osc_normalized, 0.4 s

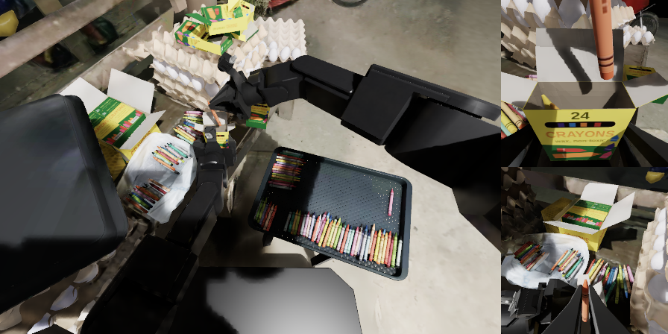R 634 116 192, 5 90 -43, 100 -6 1, 6. L 634 124 56, 97 4 -24, 4 -100 0, 70. Base. Camera 219 24 596, 50 0 -86, 1 -100 1

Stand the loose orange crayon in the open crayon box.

[0.008, 0.007, -0.053, 0.003, -0.008, 0.002, 0.97, 0.000, 0.000, 0.000, 0.000, 0.000, 0.000, -0.29, 0.000, 0.000, 0.000]
